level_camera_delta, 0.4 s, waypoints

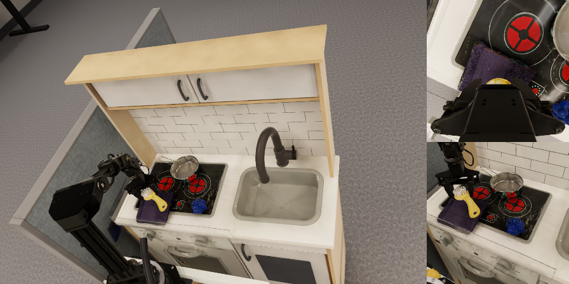R -460 785 613, -1 100 1, 97 0 26, 42. Camera 852, -23 70 68, 95 31 0

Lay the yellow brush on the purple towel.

R477515496502499498494
